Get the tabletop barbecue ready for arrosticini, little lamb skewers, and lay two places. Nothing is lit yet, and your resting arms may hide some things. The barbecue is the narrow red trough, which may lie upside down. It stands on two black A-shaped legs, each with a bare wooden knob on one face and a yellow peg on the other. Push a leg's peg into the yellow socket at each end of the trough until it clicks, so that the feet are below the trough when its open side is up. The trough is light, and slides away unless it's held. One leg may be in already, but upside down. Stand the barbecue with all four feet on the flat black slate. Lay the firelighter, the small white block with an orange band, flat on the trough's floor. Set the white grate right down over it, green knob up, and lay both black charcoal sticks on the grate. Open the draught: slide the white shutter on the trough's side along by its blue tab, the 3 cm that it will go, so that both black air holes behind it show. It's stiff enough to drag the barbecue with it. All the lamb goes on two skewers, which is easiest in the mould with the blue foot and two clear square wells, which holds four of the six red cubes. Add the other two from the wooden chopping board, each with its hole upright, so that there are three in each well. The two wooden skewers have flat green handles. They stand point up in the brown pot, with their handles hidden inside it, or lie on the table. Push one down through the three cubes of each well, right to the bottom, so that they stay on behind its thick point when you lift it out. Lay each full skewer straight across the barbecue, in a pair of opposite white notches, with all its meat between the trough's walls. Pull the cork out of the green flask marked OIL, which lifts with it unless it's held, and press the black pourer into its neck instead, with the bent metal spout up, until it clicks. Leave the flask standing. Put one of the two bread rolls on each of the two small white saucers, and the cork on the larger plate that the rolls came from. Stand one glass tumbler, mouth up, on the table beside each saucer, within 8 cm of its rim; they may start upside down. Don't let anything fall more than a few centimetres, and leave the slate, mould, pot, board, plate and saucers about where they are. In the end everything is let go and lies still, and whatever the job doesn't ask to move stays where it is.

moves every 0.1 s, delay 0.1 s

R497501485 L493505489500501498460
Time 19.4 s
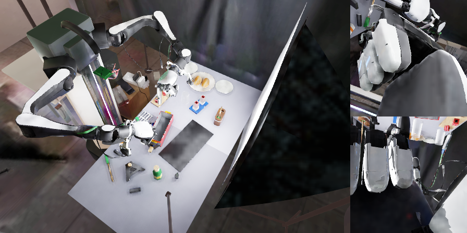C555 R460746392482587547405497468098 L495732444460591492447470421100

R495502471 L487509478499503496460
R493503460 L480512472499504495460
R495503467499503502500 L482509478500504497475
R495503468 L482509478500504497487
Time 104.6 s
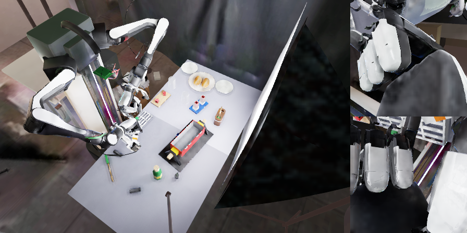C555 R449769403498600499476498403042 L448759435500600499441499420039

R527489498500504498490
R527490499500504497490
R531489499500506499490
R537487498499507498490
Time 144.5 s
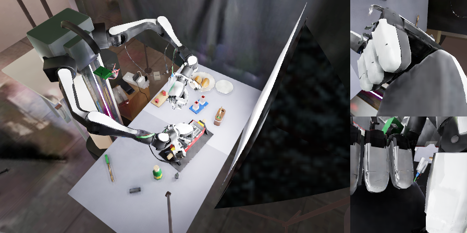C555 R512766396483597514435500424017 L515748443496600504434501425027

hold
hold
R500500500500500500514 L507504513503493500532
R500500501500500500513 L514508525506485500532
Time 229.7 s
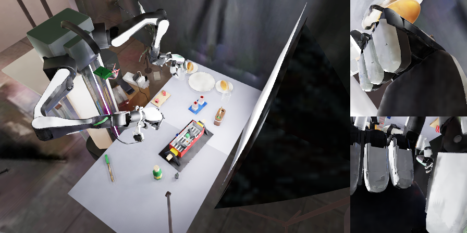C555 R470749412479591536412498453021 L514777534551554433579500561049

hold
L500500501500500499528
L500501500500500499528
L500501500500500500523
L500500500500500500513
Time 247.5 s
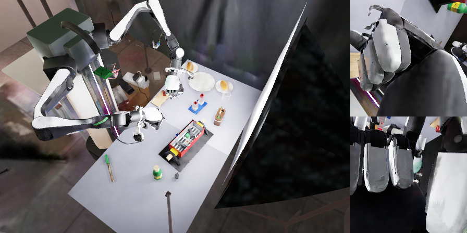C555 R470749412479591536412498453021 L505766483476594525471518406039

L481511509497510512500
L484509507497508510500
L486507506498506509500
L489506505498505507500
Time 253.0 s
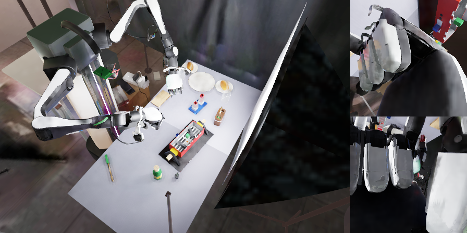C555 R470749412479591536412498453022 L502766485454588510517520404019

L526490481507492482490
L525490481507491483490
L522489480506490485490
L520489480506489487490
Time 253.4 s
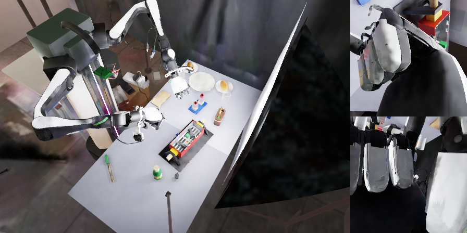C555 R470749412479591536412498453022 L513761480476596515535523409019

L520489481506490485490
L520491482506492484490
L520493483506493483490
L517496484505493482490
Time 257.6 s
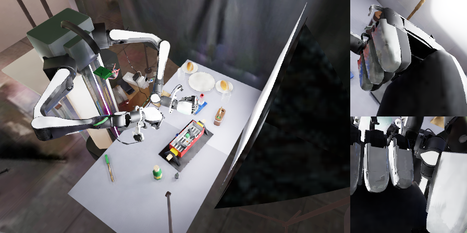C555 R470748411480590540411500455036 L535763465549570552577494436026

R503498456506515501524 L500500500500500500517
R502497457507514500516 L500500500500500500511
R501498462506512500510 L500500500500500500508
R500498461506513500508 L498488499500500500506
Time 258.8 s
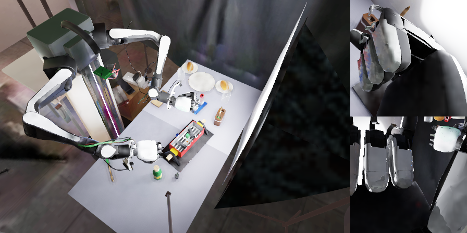C555 R473744371511572569401509505062 L531753459543579544578492438045

R501505466505511500500 L488499478490501507500
R503505466507512499500 L485500475488500509500
R502506472506510499500 L486500477490501508500
R502514470506510500500 L487499475490501507500
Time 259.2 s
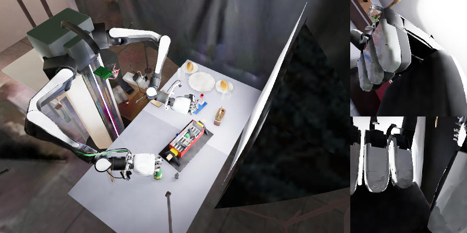C555 R474744360522565573403510520063 L527753453535588533579492439045

R503520470507511500500 L486500474489500508500
R503522474506510501500 L487500475490500507500
R501530485505508502500 L487499475490500506500
R501537493506506502500 L487500476490500507500
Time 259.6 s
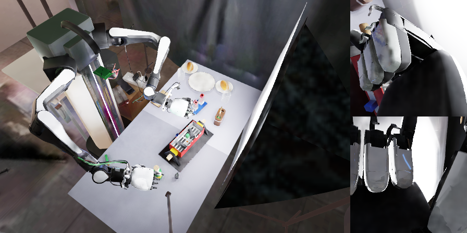C555 R475750347536558574408509538063 L521753442525595518579490440045

R500544498507506503500 L487500475490500507500
R501532501504503503500 L491499483494501505500
R500531506503502502500 L491499483494501505500
R501534507504504501500 L489500480491500506500
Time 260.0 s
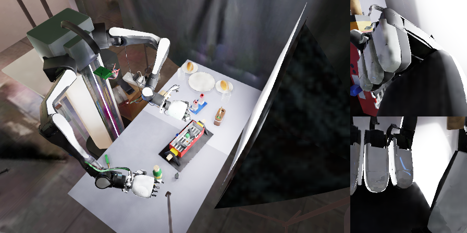C555 R476763345540553574411504545063 L517753434517598507580490441045

R499540508505505502500 L488499476490499507500
R498532509504502502500 L490499482494500505500
R500517508 L488500478492501506500
R501505503 L484500471488500508500
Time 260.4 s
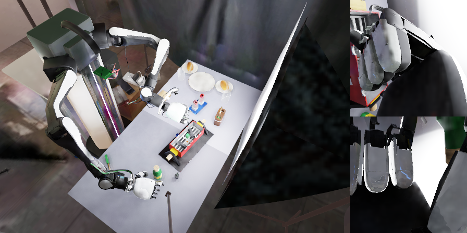C555 R475774348543550575413500550063 L513753426509599496581490443045

L487499476491500507500
R500499498 L486499474491501507500
L484501470488500509500
L488500476491500507500
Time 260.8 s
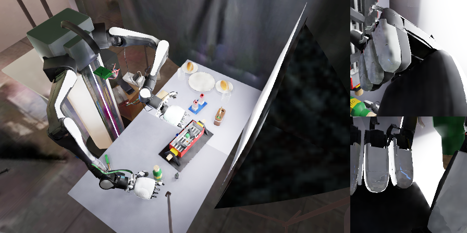C555 R476775348543550575413500549063 L508753416499598481583491445045

L487500474491501507500
L485501469488500509500
L488501475491500507500
L487500474491500507500
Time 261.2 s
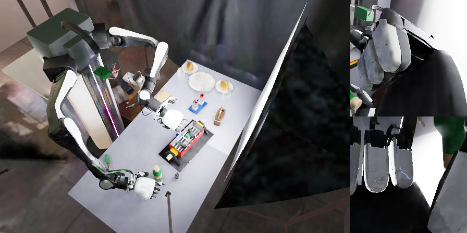C555 R476775348543550575413500549063 L503753406488594467584492446045

L485500469489500508500
L488500474491501506500
L487500472491501507500
L487501468489500509500
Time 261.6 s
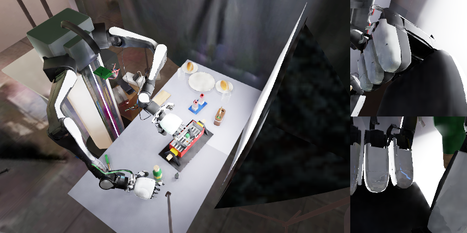C555 R476775348543550575413500549063 L498754395479587455585493447045

L490500473491500507500
L488501473491500507500
L486503468489500509500
L489503474492501507500
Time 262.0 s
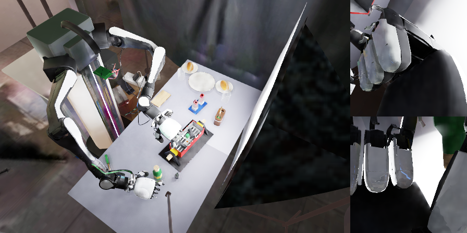C555 R476775348543550575413500549063 L494754384471576442586495450045

L489502474492501506500
L489502473490500507500
L490503475491500507500
L493502485496501504500
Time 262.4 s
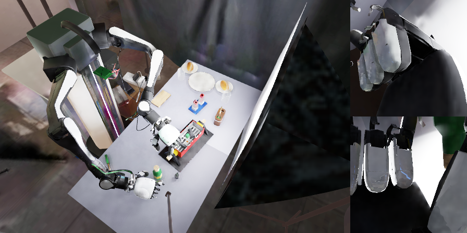C555 R476775348543550575413500549063 L490754373463564432587497450045

L494501488497501503500
L494500487495500504500
L495500487495500503500
L495501489497500502500
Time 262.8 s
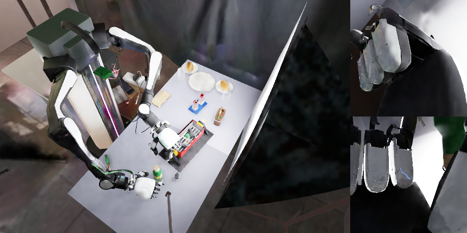C555 R476775348543550575413500549063 L488754368460557428587498450045

L495502491497500502500
L495501492497500503500
L496502493498501502500
L497501493498500502500
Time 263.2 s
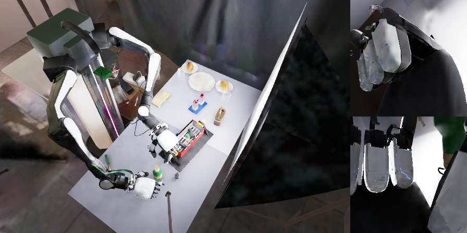C555 R476775348543550575413500549063 L486754364458553426587499450046

L497500493498500502500
L497500496
L498501498
hold
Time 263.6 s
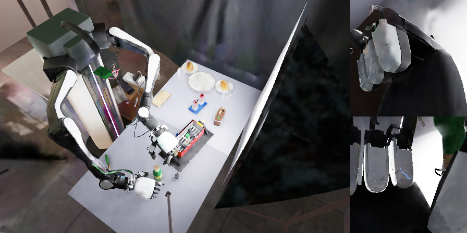C555 R476775348543550575413500549063 L485754363457551425587500450046

hold
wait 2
R504503506 L496505493
R507506512 L492509486
R505506511 L491508488
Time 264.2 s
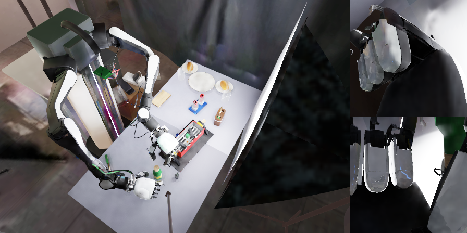C555 R476775348543551574413501550063 L485755361458551425587500451046

R505506513 L490508489
R505506511 L492507489
R505505510 L494507490
R504505509 L494506491
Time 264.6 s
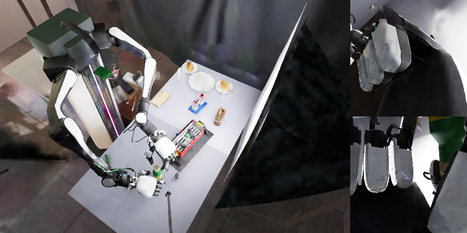C555 R478776350543551574413501550063 L482758357457551425587500450046

R502504506 L496503494
R502504506 L498501498
R503504507
R504505509
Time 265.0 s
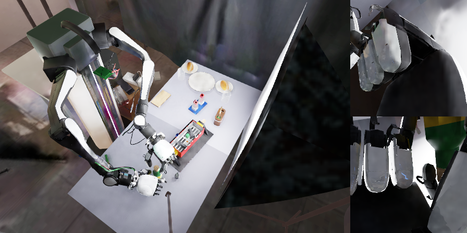C555 R479778352543551574413501550063 L481760355457551425586500450046

R504505510
R503505509
R502503506
R501502504
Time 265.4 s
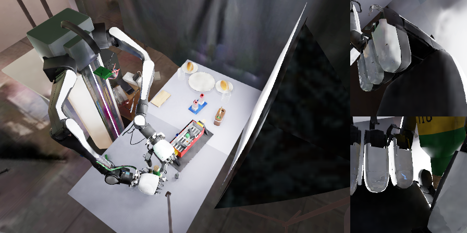C555 R480779354543550575413500550063 L481760355457551425586500450046

R501501503
R501501502
R501501502
R500501502
R500501502
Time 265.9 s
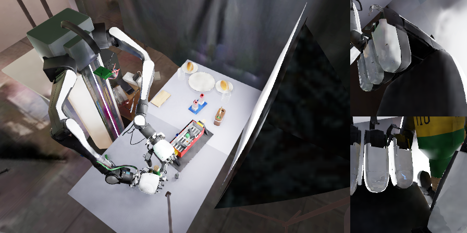C555 R480779355543550575413500550063 L481759355457551425586500450046

hold
R500500501500500501460 L500500499500500500460
R500500500500500501460 L500500499500500500460
R500499500500500500460 L500500500500500500466
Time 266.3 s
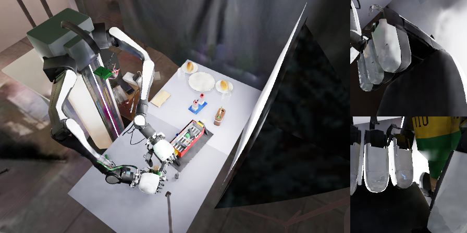C555 R480779355543550575413500550055 L481760355457551425586500450037

R500500499500500500461 L500500500500500500480
R499500499500500500461 L500500500500500500480
R500500499500500500461 L500500500500500500480
hold
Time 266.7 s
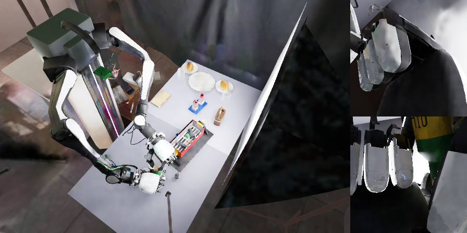C555 R480779355543550575413499550043 L481760355457551425587500450025

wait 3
L502493501
L504486501
L503485501
L502483500
R499501498 L501481498
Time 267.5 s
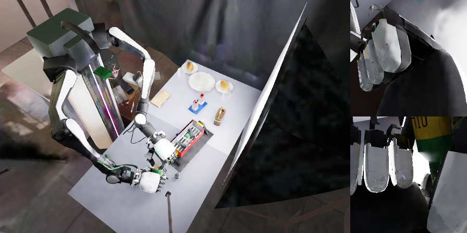C555 R481778356543549576413501549043 L482758356457551426587501450025

R497503498 L500479497
L500485498
R501499501 L500495500
hold
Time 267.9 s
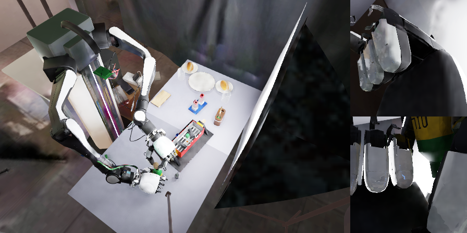C555 R480779355543550575413499550043 L482750354457550425586499449025

L501502501
hold
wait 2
R500499500500500500524 L494492504501502507490
R500499501500500500524 L488484509503504514490
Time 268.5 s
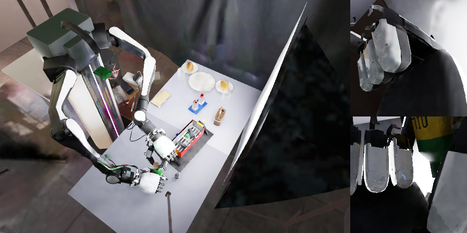C555 R480779356543550575413500550043 L482750355457550425586499450025

R500500501500500500519 L488476511502505518490
R500501500500500500512 L489469509501505519490
R493493488500500500508 L490471511502504519490
R487486477499500500507 L490473512502504519490
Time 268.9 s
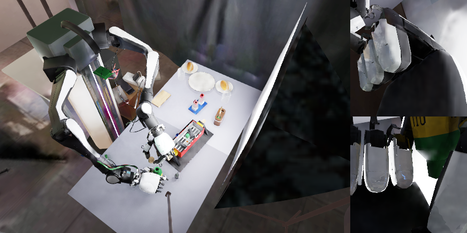C555 R481779356543550575413500550053 L476745359442544432580521444025

R489489478497501500506 L494482507500502512490
R491486472497502500505 L495481507500501512490
R492484471499501500505 L492478511502504515490
R503484467497501500505 L490477512502504517490
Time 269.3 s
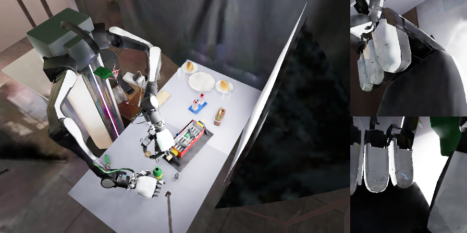C555 R477774349543549576413499550055 L471737364429533438570540441025

R515484465496503499505 L492476509501502516490
R519486471497503498505 L495482508502501513490
R527491482498503498505 L495483508502502513490
R533496487498503499505 L493482509502503514490
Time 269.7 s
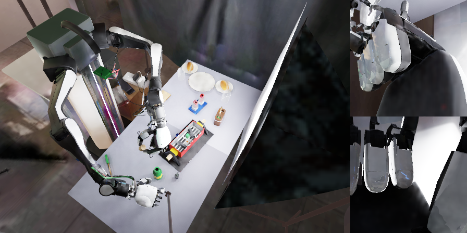C555 R480768337546551573415501552055 L467729367421520443558553438025

R534497492499503498500 L494482508501502512490
R535503501 L495482508501502512490
R536508508499502499500 L494482509501503513490
R535509513 L495483508501502513490
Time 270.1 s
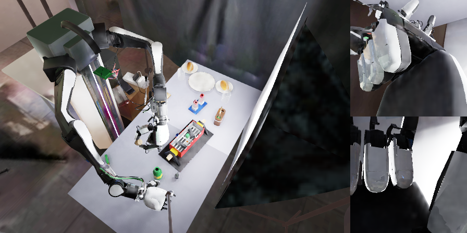C555 R492768333549552570417504555056 L463722372415507448543564437025

R523513523502499501500 L495484507501502512490
R512516528503497502500 L496485507501502510490
R506515526503497502500 L496486506501502509490
R503512521502497502500 L497489505501502508490
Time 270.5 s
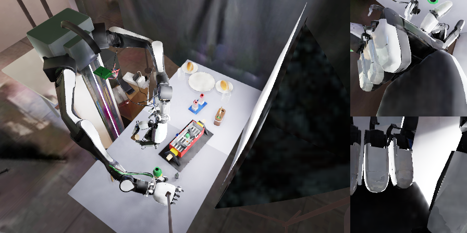C555 R500771341548551572416502554056 L460717375412495452530571436025

R502508515502498501500 L499492503501501505490
R501505508 L498493502501501505490
R501503503 L496491503500502506490
R500502501 L495491503500502506490
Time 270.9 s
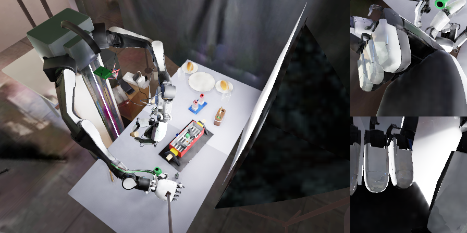C555 R501774345546550574415500552056 L459714377412488454523574437025

R500502502 L496492502501502505490
L496493502501501504490
L496493502500501504490
L496493503500502505490
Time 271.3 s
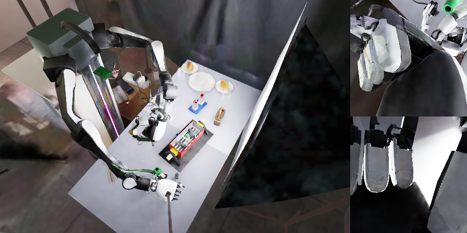C555 R501774345545550574415500552056 L458711378412483456517576437025

L498495502500501504490
L500498500
hold
hold
